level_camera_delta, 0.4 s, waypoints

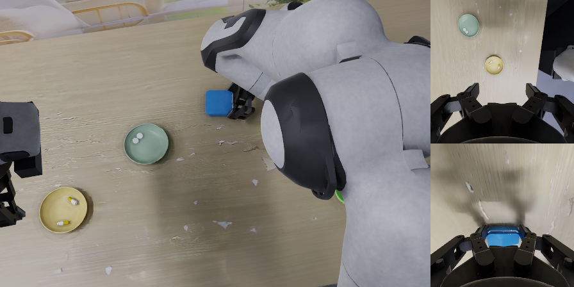R 42 966 538, -35 94 0, -1 0 -100, 59. L -298 673 232, -2 100 1, 20 2 -98, 85. Camera 983, 0 91 41, 100 0 0

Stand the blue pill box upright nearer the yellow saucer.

R499471495500499500460 L508515501501500494460
